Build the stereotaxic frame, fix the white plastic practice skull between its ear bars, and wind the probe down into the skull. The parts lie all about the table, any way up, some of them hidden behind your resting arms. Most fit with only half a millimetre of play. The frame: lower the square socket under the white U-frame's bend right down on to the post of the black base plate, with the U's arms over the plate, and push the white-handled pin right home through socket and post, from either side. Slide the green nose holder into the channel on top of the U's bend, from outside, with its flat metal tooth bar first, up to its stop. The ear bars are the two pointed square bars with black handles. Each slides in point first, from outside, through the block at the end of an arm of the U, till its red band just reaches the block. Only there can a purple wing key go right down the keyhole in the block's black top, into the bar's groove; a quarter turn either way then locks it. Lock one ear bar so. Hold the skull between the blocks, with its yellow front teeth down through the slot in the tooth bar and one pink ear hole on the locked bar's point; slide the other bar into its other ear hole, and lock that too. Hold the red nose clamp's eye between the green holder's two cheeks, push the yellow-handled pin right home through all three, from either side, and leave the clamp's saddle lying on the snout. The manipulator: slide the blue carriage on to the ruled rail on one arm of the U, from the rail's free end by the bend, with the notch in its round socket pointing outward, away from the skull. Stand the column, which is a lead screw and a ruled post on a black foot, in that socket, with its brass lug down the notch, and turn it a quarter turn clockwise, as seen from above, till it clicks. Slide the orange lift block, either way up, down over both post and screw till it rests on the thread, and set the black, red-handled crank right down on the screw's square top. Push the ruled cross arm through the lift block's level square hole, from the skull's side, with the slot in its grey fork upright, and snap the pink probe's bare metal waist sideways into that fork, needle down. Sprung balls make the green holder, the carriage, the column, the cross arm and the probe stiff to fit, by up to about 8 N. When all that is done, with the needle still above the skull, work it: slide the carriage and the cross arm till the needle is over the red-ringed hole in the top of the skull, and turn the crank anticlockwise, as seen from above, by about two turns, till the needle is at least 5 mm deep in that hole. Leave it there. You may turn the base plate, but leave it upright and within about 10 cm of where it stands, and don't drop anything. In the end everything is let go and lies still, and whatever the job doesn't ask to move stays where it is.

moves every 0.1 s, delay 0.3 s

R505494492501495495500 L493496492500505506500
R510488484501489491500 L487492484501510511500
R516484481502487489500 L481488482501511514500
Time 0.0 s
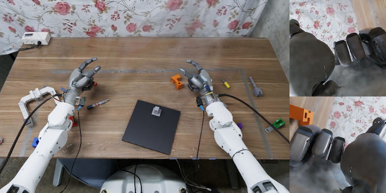C557 R542683405412496548459455421095e586657263 L449674400591485538473547584094e407656261

R514483480502487489500 L482489481501512514500
R514484480502487489500 L483489480501512514500
R514484480502487489500 L482490481501511514500
R514484481502488489500 L483489481501512514500
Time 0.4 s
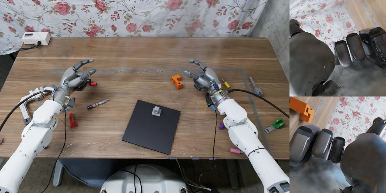C557 R546678398406509532467462413095e595651262 L444671393597502523479543588094e398650259

R513484481502488488500 L483489481501512514500
R513484481502487488500 L483489482501511514500
R514483481502487489500 L483487482502511514500
R514482482502487489500 L483487482502512514500
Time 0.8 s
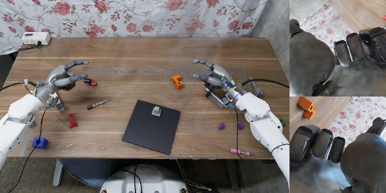C557 R552672390404524514478469408095e606643261 L437668385598521506486539591094e388640258

R515482482503488489500 L483487483501512514500
R514482483503488489500 L482488483501512514500
R514484482502487488500 L482488483502511514500
R515482483502487488500 L482488483502511514500
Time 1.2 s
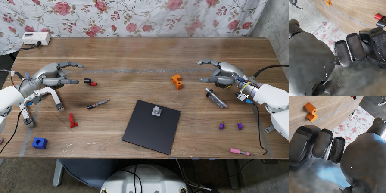C557 R557666381408539497492473404095e612634262 L431663377591540490495536593094e381631258

R515482483503488489500 L483488482501512514500
R513484485503489490500 L484488485501511513500
R511487487502490491500 L486490488501508511500
R509488490502492493500 L489493490501507508500e499496501
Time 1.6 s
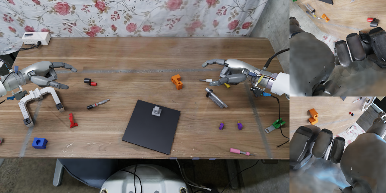C557 R562659373417553481506476403095e616626264 L425659368578557475504535594094e377623259

R505494495501496496500 L494496494501504505500e502504501
R504496496500497497500 L495494497501503503500
R504497494500496496500 L495495494501504504500
R505495495501496496500 L495495495501503504500
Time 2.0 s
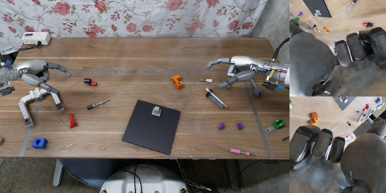C557 R566655369425561474515478404095e618621266 L420657364568567468509535593094e376618260

R504495495501496497500e499500503 L495496496500503504500
R504496495501496497500e499500502 L496496495500503504500e501503502
R503494496501497497500 L496496496501503504500e502504501
R504494496501497497500 L497495496501503503500
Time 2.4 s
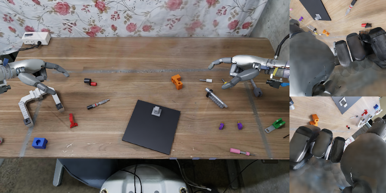C557 R567654366430565470519476405095e618620267 L418656362562570465512536593094e376618260

R502496498 L498496498
R501498501 L499498500
hold
hold
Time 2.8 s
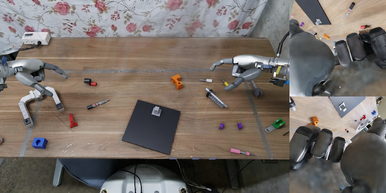C557 R568652365434568468522477405095e618619267 L417655360558573463514536592094e376619261

hold
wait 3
L489509505503496503466
L477517510506491506466
L479517508505492506490
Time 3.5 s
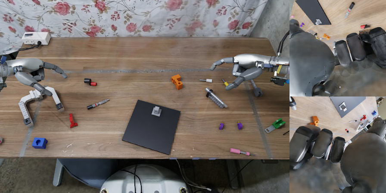C557 R569652365434568468522477405095e618619268 L417655360558573463514536592094e376618260

L480517507505492507500e500507487
L477518510507491507500e501510485
L481513509506492504500
L480514509506492505500
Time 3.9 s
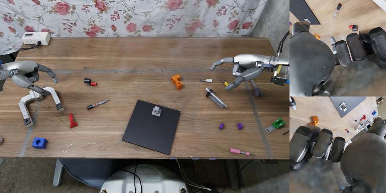C557 R569652365434568468522477405095e618619268 L408662364553581476500529596059e375618256

L477519510507490507500
L481517507505492506500e503511489
L481515508505493506500e504514491
L478516512507491506500
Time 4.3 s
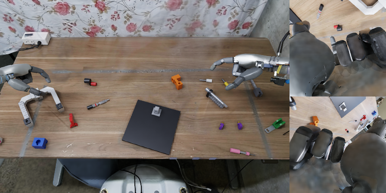C557 R569652365434568468522477405095e618619268 L398669368547588491484519597059e375621251

L481515509505492505500
L482517508505492506500
L478518511507490507500
L482517507505492505500
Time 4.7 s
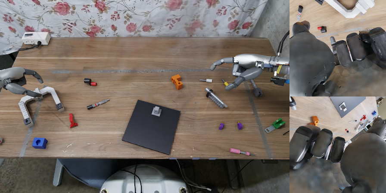C557 R569652365434568468522477405095e618619268 L390676372539592502473510596059e376624247

L482517507505492505500
L480517510506491506500
L483519507505492505500
L493512503502496503500
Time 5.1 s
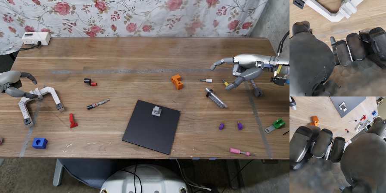C557 R569652365434568468522477405095e618619268 L380682376528595515460498592059e377627245

L494510503502497502500
L491509504503496503500
L491510504502496502500
L493508503502497502500
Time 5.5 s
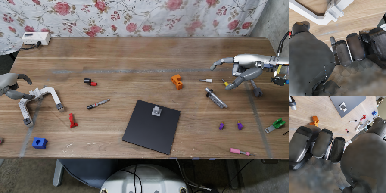C557 R569652365434568468522477405095e618619268 L375687379521595522454490588059e379630244

L494506503502497502500
L495506502502497501500
L496505502
L495505502501498501500
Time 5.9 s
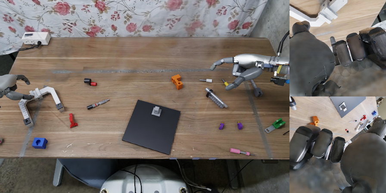C557 R569652365434568468522477405095e618619268 L371690380516595525450486585059e380632244

L494504503502497502500
L498503502
L502502501
hold
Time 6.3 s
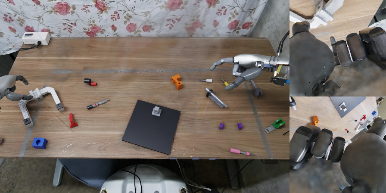C557 R569652365434568468522477405095e618619268 L369692381513595528448483583059e380633244

hold
hold
hold
hold
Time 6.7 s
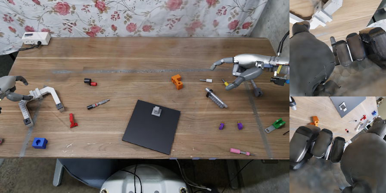C557 R569652365434568468522477405095e618619268 L369692381513595529447482583059e381634245

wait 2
L497509503
L494519507
L492525507
L493523506
L495516504
L496513503
L496512503
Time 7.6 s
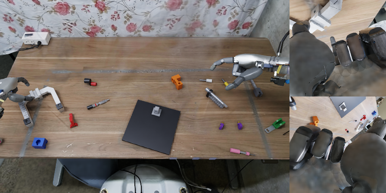C557 R569652365434568468522477405095e618619268 L367699384513595529447482583059e383636250

L496511503
L498507501
L499506501
L500507501
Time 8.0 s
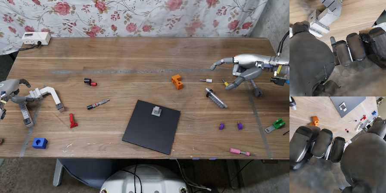C557 R569652365434568468522477405095e618619268 L365704386513595529447482583059e384638253

L500507501
L500507500
L500507500
L500505500
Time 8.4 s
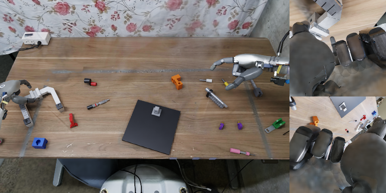C557 R569652365434568468522477405095e618619268 L365706386513595529447482583059e385639255

L499503500
L499501500499500500460
L499501499499500500460
L499500499500500500463
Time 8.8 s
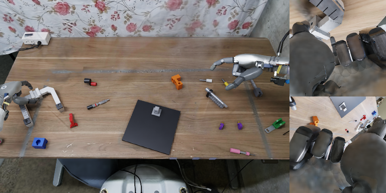C557 R569652365434568468522477405095e618619268 L365708387513595529447482583059e386639256

L499500499500500500463
L499500499500500500463
hold
hold
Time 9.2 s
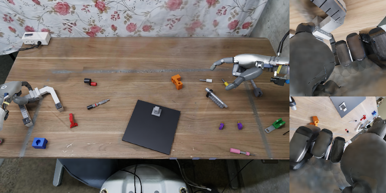C557 R569652365434568468522477405095e618619268 L365708387513595528447482583040e386639256

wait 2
L500497500
L500493500
L500483501
L500474503
L500463504
L501457503
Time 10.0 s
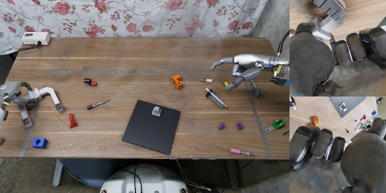C557 R569652365434568468522477405095e618619268 L365706385513595527447484583040e385638254

L501470503
L501486503
L501498501
L500498501
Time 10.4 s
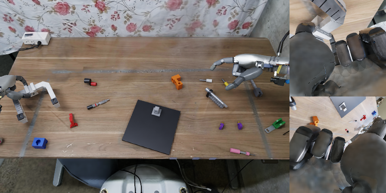C557 R569652365434568468522477405095e618619268 L365693386513595528447483583040e382635251

L500497502
L500497502
L500497502
L500498501
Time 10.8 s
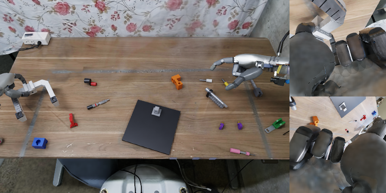C557 R569652365434568468522477405095e618619268 L365693386513595528447483583040e382634251

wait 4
L515500498499502500490
L530500496499505500490
L539500494499507499490
L525501495499504500490
L524500496499504500490
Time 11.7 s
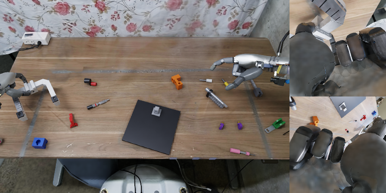C557 R569652365434568468522477405095e618619268 L371692386514595527450483585040e382634250

L530500495499506500490
L537500494498507500490
L525502495498504500490
L525502495499505500490
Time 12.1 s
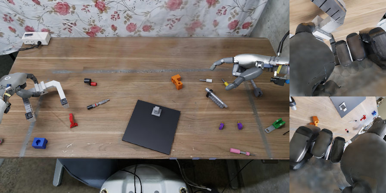C557 R569652365434568468522477405095e618619268 L382692385516595525456484588040e382635248

L531503494499506500490
L539503493498507500490
L526502495498504500490
L526502495499504500490
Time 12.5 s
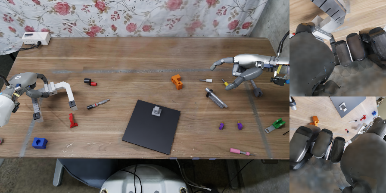C557 R569652365434568468522477405095e618619268 L394692383518596523462485591040e382635247

L531502494499505500490
L540503492498507499490
L527503495498505500490
L526501496499505500490
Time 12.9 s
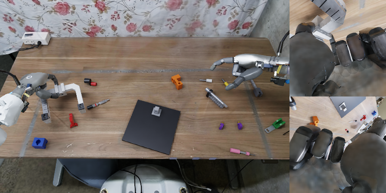C557 R569652365434568468522477405095e618619268 L405691382519596520468486594040e382636247

L531500496499505500490
L539501494499507499490
L527501495499505499490
L526501495499504500490
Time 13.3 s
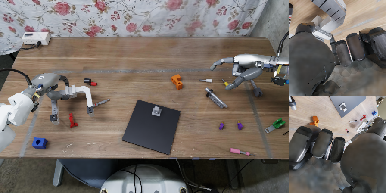C557 R569652365434568468522477405095e618619268 L417692380520596517475488596040e383637248

L532501495499505500490
L541500494499507499490e503502508
L527501496499505500490e501500507
L526501495499505500490
